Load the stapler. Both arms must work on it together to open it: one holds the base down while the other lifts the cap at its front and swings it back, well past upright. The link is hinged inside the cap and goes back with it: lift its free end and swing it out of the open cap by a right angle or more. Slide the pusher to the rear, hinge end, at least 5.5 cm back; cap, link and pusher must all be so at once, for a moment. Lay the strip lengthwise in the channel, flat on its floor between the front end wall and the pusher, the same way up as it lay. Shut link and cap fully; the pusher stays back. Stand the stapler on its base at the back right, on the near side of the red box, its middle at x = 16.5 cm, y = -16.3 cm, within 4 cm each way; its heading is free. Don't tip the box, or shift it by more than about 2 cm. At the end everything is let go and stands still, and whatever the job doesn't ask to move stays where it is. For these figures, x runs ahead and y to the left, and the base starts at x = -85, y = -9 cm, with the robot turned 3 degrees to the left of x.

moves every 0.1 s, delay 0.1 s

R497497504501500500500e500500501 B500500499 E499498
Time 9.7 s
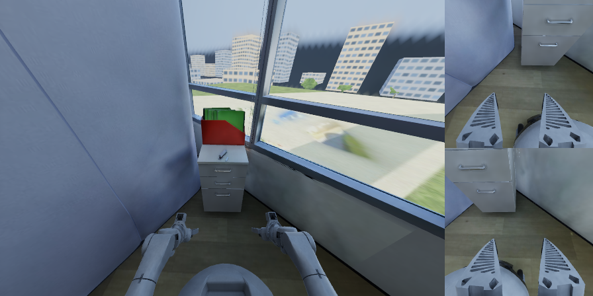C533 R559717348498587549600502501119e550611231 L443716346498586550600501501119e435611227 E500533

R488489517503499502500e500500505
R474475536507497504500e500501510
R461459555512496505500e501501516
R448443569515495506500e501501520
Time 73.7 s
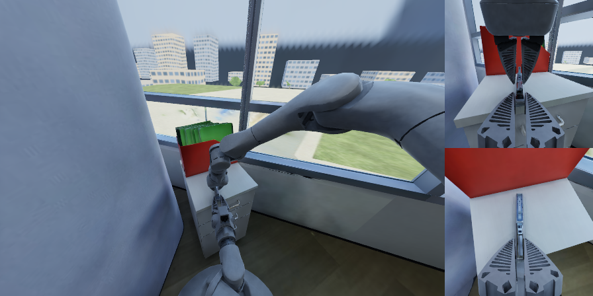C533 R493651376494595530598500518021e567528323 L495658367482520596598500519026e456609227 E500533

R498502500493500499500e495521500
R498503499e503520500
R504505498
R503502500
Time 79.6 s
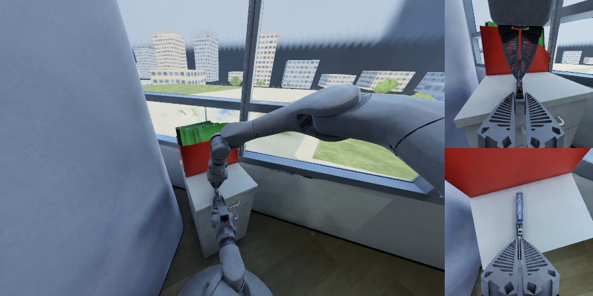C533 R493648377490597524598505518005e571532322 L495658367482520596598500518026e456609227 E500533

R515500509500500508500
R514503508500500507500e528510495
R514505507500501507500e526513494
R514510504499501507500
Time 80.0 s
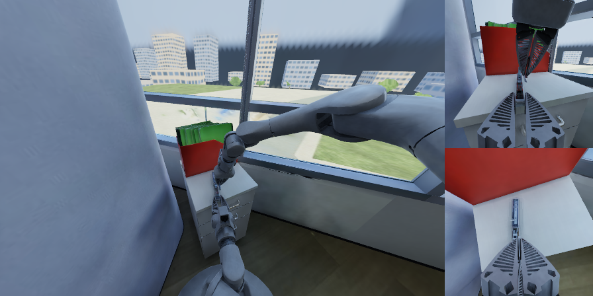C533 R498647382480595525597516518005e582533320 L495658367482520596598500518026e456609227 E500533

R514509504499500507500
R515509504499500507500
R513509503499500505500
R512510503499500506500
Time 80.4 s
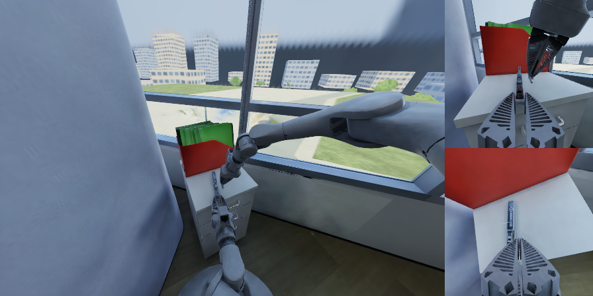C533 R502648384472593525595524518005e589536318 L495658367482520596598500518026e456609227 E500533

R512509504500500507500
R514510504499501506500
R512510502499501506500
R511509502499500505500
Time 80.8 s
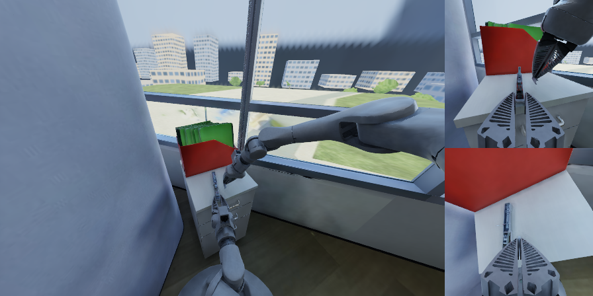C533 R506650386462589525592534517005e595538315 L495658367482520596598500518026e456609227 E500533

R511509502499500504500
R508508501500500503500
R508509500499500504500
R506508500499500505500
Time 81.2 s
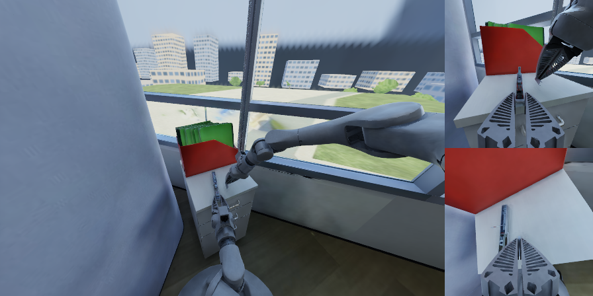C533 R508651388458587524590539517005e598540314 L495658367482520596598500518026e456609227 E500533

R508508500499500505500
R507508499498500505500
R507509500498500504500
R506508499499500503500
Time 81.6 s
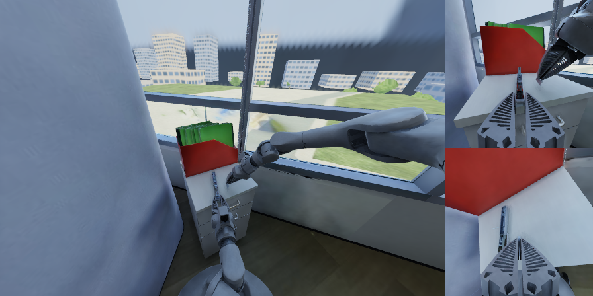C533 R510652389450584523587547516005e600542312 L495658367482520596598500518026e456609227 E500533

R506508499499500503500
R505507499
R505508498499500503500
R504507497499500505500
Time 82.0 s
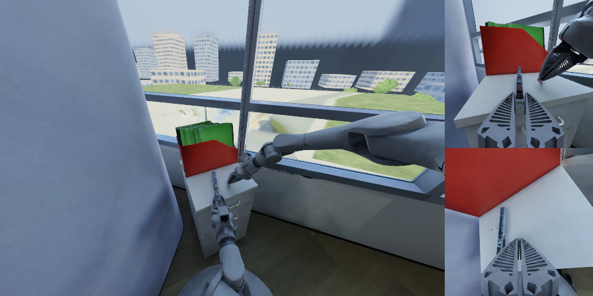C533 R511653390447581523585551516005e601544311 L495658367482520596598500518026e456609227 E500533

R505508497498500505500
R504508497498500504500
R504508497499499504500
R503507496499499505500
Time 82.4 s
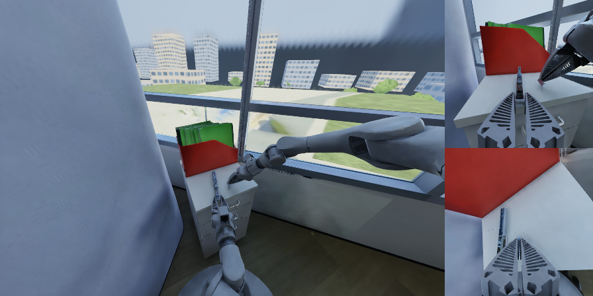C533 R511653390441578522581557515005e601547310 L495658367482520596598500518026e456609227 E500533

R504507497498500504500
R503508497498500504500
R501507497499499504500
R501507496499499505500
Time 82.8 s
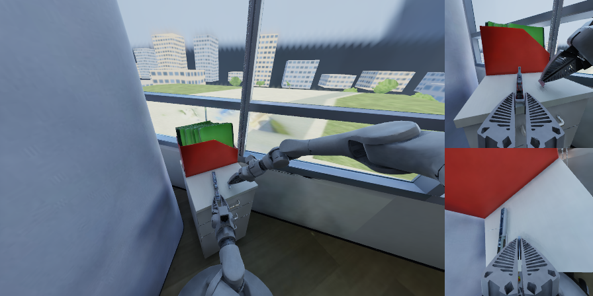C533 R513654390436574521577562514005e601549309 L495658367482520596598500518026e456609227 E500533

R501507496498500505500
R501508496498500505500
R500506497499499504500
R500506496
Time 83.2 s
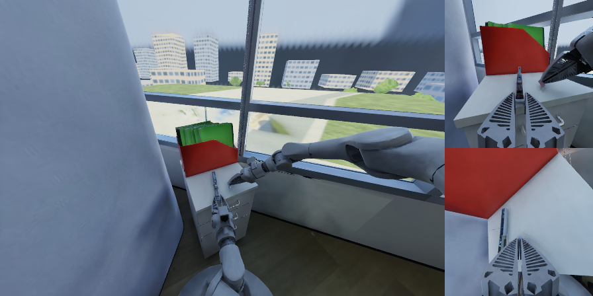C533 R513655390431569520572568513005e601552309 L495658367482520596598500518026e456609227 E500533

R500505496
R499504497
R499504497
R499504497
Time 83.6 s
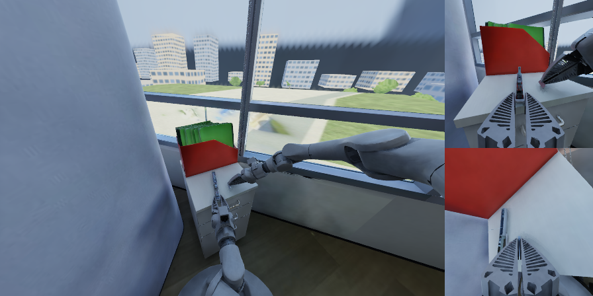C533 R513656390431569520572568514005e601553309 L495658367482520596598500518026e456609227 E500533

R500503497
R500502499
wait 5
R500502500
R500502500
R500502500
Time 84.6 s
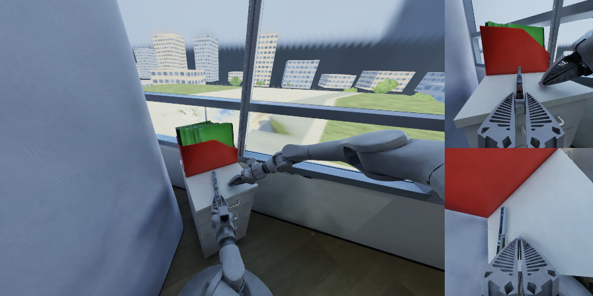C533 R513657389431569519572568514005e600553309 L495658367482520596598500518026e456609227 E500533

R500501500500500500505
R500501500500500500505
hold
hold
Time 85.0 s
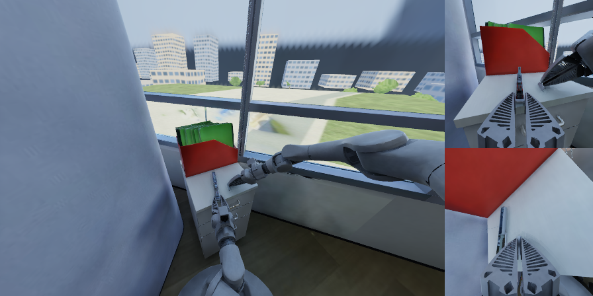C533 R513657389431569519572568514007e600553309 L495658367482520596598500518026e456609227 E500533

hold
hold
R503498499
R505496499
R510490500500501499509
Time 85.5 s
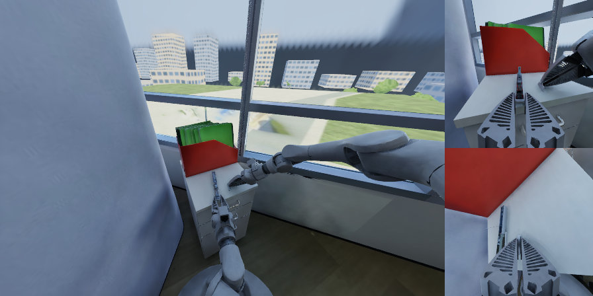C533 R513657388430569519572568514007e602552308 L495658367482520596598500518026e456609227 E500533

R512485499500501499509
R508488500503501493512
R502493500505501487509
R497491501507502485505
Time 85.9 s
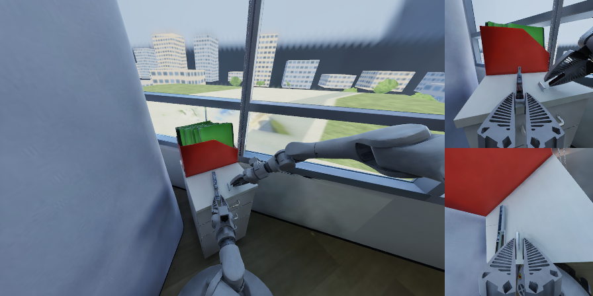C533 R516654387438576522579560515021e605547307 L495658367482520596598500518026e456609227 E500533

R497491501507502484500
R497491501507502484500
R496491500507501485500
R495494499506501487500
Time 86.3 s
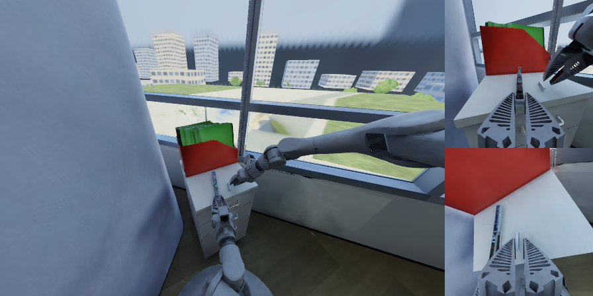C533 R516653386458585531591538518021e606541308 L495658367482520596598500518026e456609227 E500533

R496497500504501490500
R497500499503501492500
R498500499503500493500
R498500499503500493500
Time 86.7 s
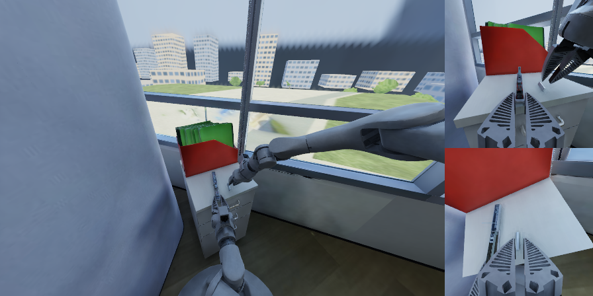C533 R515653385469588536595526519021e603539311 L495658367482520596598500518026e456609227 E500533

R499500500503501493500
R498500500503501493500
R498500499502501492500
R498500499502501493500
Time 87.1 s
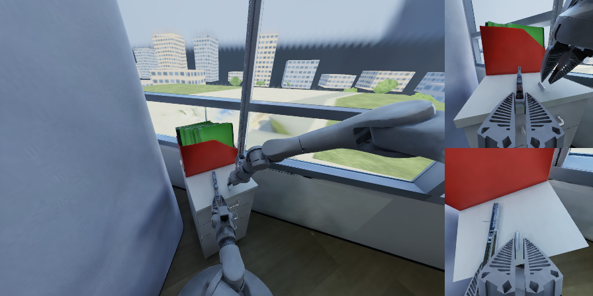C533 R515653385479589539597515519021e599538313 L495658367482520596598500518026e456609227 E500533

R498499500502500494500
R498500500503500494500
R499500499503501493500
R499501498503501493500
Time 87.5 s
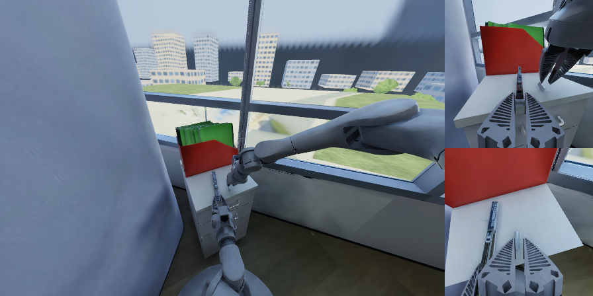C533 R514653385486589543598507519021e595538315 L495658367482520596598500518026e456609227 E500533

R498502498502500494500
R499503497500500496500e489494506
R501502499e494493504
R500497503
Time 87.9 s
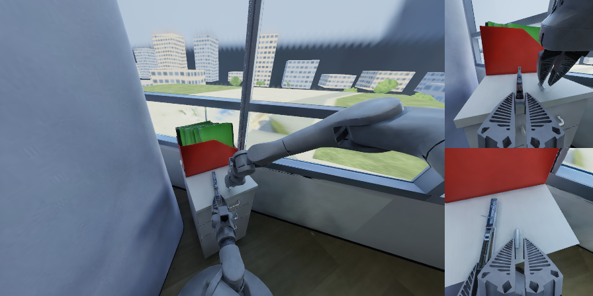C533 R514655384492589544598500519021e591538317 L495658367482520596598500518026e456609227 E500533

R500497503
R501499502
R501499501
hold
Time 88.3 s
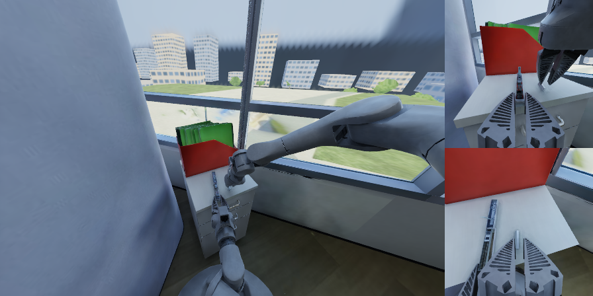C533 R514654385492589544598500518021e590537318 L495658367482520596598500518026e456609227 E500533

hold
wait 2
R499504500
R499506501
R499507501
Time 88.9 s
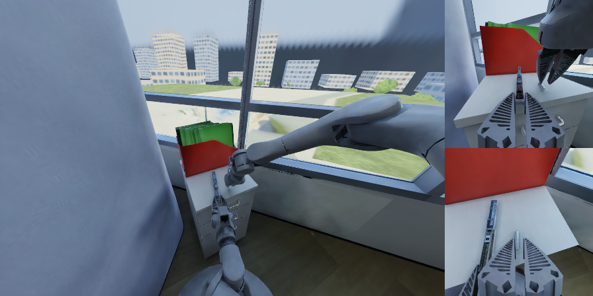C533 R514654385492589545598499518021e590537318 L495658367482520596598500518026e456609227 E500533

R500508500
R501507500e497496502
R503506500e498493502
R503499504
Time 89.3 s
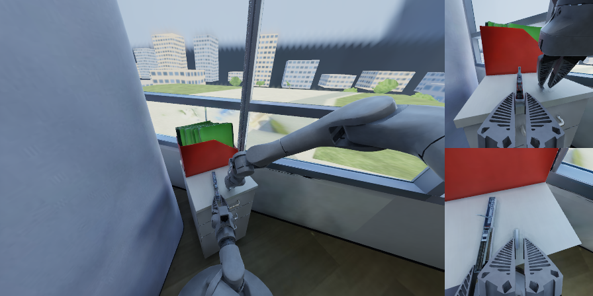C533 R514657385493590544598499518021e589537318 L495658367482520596598500518026e456609227 E500533

R503499504
R504500502
R504500501
R504500501
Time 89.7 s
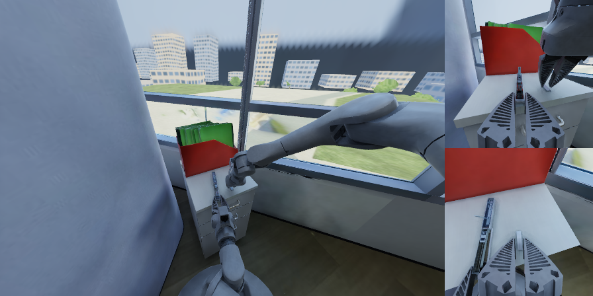C533 R516657385492589544598500518021e589535318 L495658367482520596598500518026e456609227 E500533

R500498500
R497496499e497491502
R496497499e495491503
R495498501
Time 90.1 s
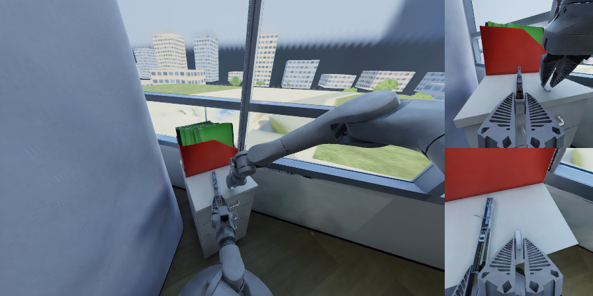C533 R516656385493589544598499518021e589534318 L495658367482520596598500518026e456609227 E500533

R496500500
R497501499
R497501499
R497501499
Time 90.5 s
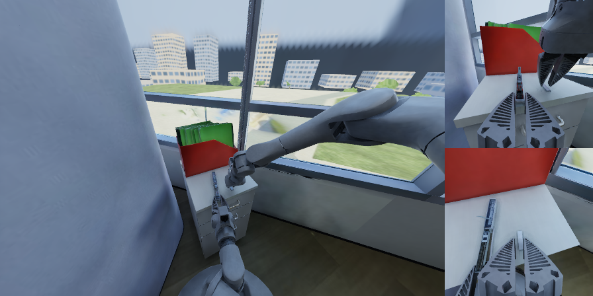C533 R514656385492589544598500518021e588533319 L495658367482520596598500518026e456609227 E500533

R498501499
Re497495501
Re498495501
R499499502
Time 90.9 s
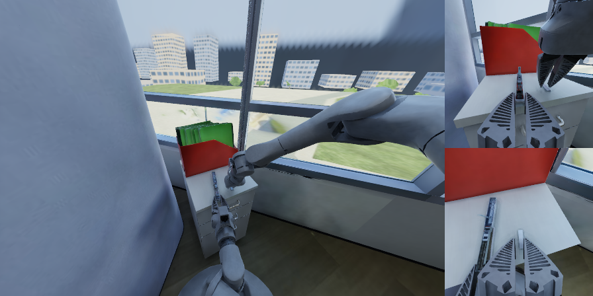C533 R514656384493589544598499518021e587532319 L495658367482520596598500518026e456609227 E500533

hold
hold
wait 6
R502501500501498501500
R503501500501496501500
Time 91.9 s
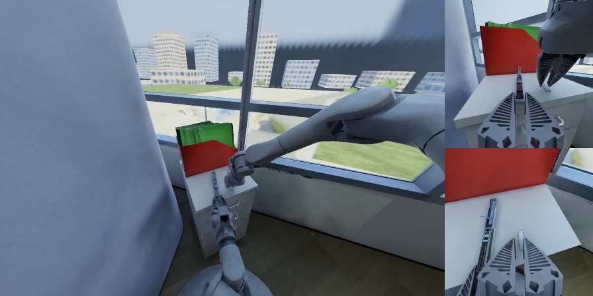C533 R514656385491589545598500519022e587532319 L495658367482520596598500518026e456609227 E500533

R504500501500496500500
R504500501500496500500
R504501502500496500500
R503501500
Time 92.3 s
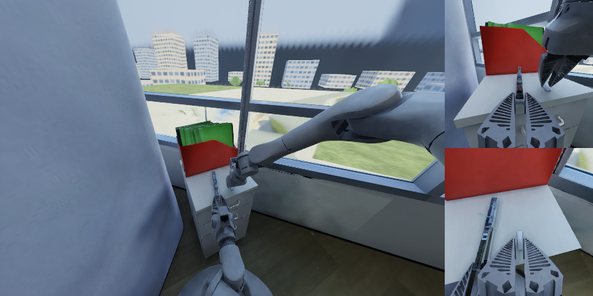C533 R515656385489589544597501524022e589531318 L495658367482520596598500518026e456609227 E500533

R502501500
R501502500
R500503500
R500504500
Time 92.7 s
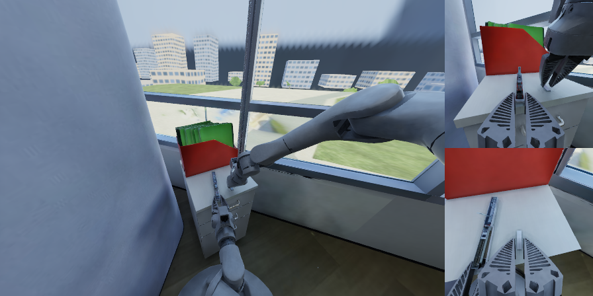C533 R515656385488589544597501525022e590531318 L495658367482520596598500518026e456609227 E500533

R500505499
R500505498
R500505499
R500505499
